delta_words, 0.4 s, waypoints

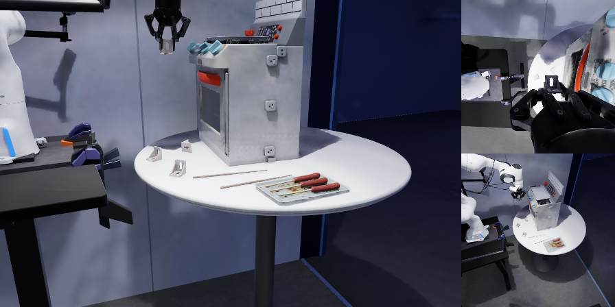R -198 11 1173, -11 98 17, 93 4 38, 36. Camera 367, 0 29 96, 100 0 0

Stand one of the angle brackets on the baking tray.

R right 97 up 88 away 87 tipaway 2 cw 1 tipleft 1 close 10
